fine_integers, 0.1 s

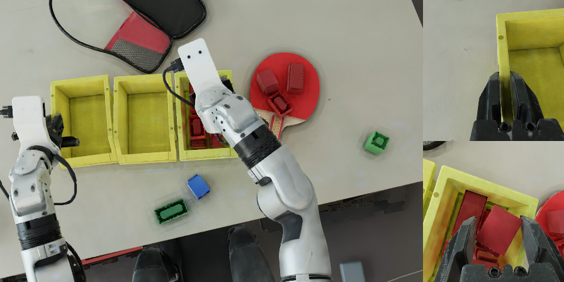R 447 -117 99, 60 -8 -79, 11 -98 18, 45. L 468 200 72, 79 -11 -60, -14 -99 0, 11. Camera 145 -45 838, 26 -6 -96, -23 -97 0
44727,-11704,9941,28412,2483,9448,4538,46773,19979,7154,27441,-1844,13789,1120

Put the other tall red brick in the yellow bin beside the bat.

44734,-11691,9965,28404,2494,9460,0,46780,19971,7169,27417,-1874,13798,0
